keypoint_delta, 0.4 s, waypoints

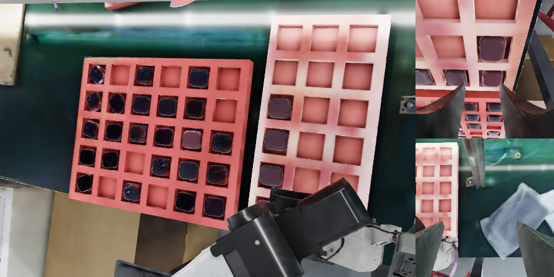R 76 417 -60, 12 57 81, 99 2 -15, 87. L -137 641 -81, 5 100 3, -14 3 -99, 42. Camera 723, -40 92 6, 92 40 0

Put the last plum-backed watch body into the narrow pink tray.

R500500500500500500500499500 L365500587497502514497498505
